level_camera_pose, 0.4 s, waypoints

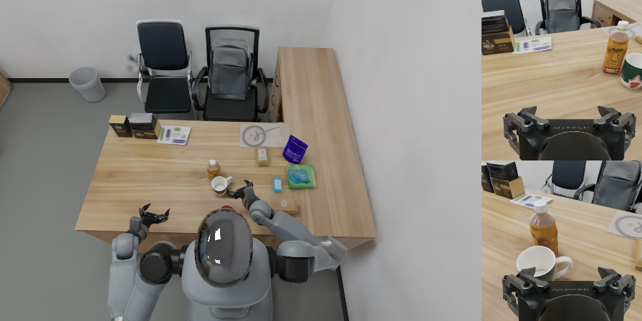R -5 1253 550, -37 59 72, 89 1 45, 102. L -381 1244 422, 19 59 78, 97 2 -25, 102. Camera 1405, 2 88 48, 100 -2 0
R499813388463559572589501545102 L405811355519559578597502475102

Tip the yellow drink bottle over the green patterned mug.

R478815399460559571587500549102
